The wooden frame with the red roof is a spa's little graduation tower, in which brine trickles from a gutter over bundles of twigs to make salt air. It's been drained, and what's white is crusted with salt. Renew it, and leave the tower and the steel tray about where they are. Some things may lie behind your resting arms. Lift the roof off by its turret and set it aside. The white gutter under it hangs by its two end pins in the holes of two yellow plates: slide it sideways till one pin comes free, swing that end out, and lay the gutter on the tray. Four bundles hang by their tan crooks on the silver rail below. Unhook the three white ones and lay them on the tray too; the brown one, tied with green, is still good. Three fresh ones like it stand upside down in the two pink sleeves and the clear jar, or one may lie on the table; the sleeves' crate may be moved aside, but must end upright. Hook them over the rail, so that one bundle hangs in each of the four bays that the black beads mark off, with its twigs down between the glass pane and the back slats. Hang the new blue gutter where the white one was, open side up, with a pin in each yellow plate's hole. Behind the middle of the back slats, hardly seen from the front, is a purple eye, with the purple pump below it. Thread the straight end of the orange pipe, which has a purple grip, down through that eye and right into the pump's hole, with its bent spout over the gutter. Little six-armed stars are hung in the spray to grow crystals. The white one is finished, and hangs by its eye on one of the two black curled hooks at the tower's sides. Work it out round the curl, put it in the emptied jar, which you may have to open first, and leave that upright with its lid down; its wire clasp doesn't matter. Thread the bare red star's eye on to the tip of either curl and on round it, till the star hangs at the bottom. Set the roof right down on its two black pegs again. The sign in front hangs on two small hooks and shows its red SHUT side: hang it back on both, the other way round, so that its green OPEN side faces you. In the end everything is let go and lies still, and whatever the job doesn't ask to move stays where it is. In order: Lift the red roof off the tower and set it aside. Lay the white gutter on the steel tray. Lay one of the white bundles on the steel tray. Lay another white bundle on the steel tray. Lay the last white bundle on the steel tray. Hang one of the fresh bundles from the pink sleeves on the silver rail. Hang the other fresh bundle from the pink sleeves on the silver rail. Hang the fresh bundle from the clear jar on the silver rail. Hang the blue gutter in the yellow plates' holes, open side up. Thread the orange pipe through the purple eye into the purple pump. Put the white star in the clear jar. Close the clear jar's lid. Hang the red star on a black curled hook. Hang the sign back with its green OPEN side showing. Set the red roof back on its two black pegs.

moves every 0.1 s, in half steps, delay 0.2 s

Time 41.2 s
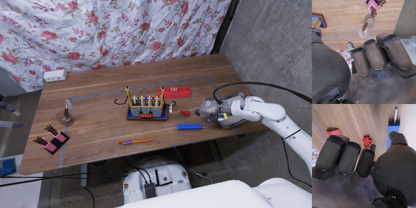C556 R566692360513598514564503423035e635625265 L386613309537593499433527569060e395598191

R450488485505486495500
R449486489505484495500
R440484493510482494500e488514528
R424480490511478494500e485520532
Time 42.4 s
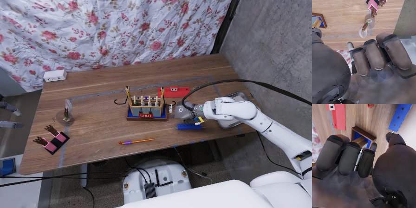C556 R533685356516592535587504450027e628629282 L386613309537593499433527569060e395598191

R446484505509486498500
R445482509509486498500
R437482515511484494500
R423480516513480497500
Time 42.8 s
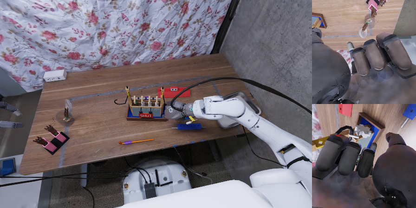C556 R521682357514589544592505461027e621634290 L386613309537593499433527569060e395598191

R448484513509486498500
R450486514509488498500
R440484522513486495500
R426482521513482495500
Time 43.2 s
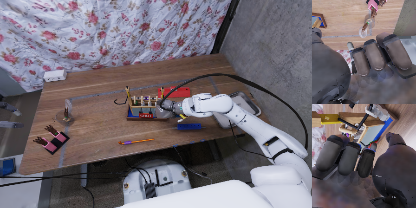C556 R510680360512585552596504471027e613638298 L386613309537593499433527569060e395598191

R450486514509488498500
R452486516509488498500
R440486522511486496500
R430482522513484497500
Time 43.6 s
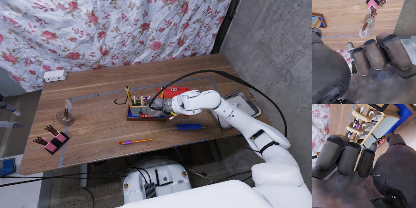C556 R499678364509580559598503481027e604639306 L386613309537593499433527569060e395598191

R450486514509488498500
R459488512507490497500
R464490515509490498500
R465488513506492499500
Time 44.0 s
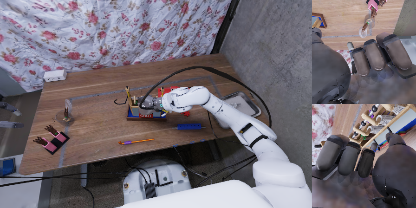C556 R489676367505576565599501490027e596639311 L386613309537593499433527569060e395598191

R471492510504494499500
R476492509504494499500
R480494506504494499500
R484494507
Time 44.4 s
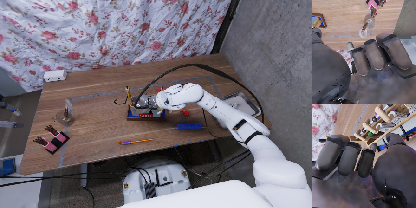C556 R483674369503573568600501495027e591638314 L386613309537593499433527569060e395598191

R485496505502498498500
R485494505504496499500
R485494505504496499500
R491496504
